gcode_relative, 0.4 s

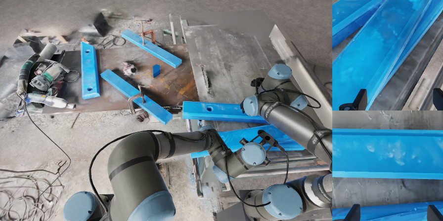R 441 -410 141, 4 0 -100, -9 -100 0, 88. L 235 -377 123, 35 -45 -82, -79 -62 0, 87. Camera -103 47 995, 56 0 -83, -3 -100 -1

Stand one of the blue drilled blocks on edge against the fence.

T1 G91 G1 X-2.2 Y-0.5 Z-9.7 A0.0 B1.0 C0.0 S87.6
